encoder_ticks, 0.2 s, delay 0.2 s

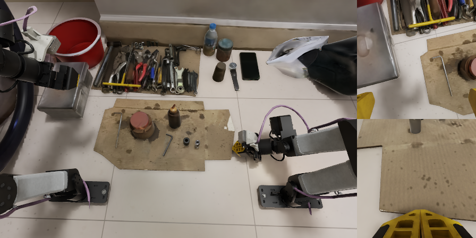R joints 9 88 12 8 -53 -64, 169 -199 12, 9 83 -55, 99 -11 0, 0. L joints 6 74 89 -77 9 16, 278 366 297, 48 -10 -87, -20 -98 0, 94. Camera -80 2 736, 46 3 -89, 2 -100 -2
2150,3048,2185,2136,1440,1319,0,2121,2887,3059,1170,2146,2228,94

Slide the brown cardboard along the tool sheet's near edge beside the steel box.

2156,3061,2173,2156,1463,1337,0,2121,2887,3059,1170,2146,2228,94
